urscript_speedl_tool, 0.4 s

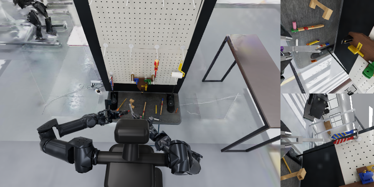R -38 1171 548, -69 4 73, 70 31 64, 17. L -115 1114 560, 74 49 47, 67 -62 -41, 28. Camera 1369, 0 83 55, 100 -1 0

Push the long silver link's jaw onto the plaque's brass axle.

speedl(in_tool([-0.002, -0.001, 0.000, -0.01, 0.00, -0.01]), a=5) # right
rq_move(255) # right
speedl(in_tool([0.000, 0.000, 0.000, 0.00, 0.00, 0.00]), a=5) # left
rq_move(186) # left
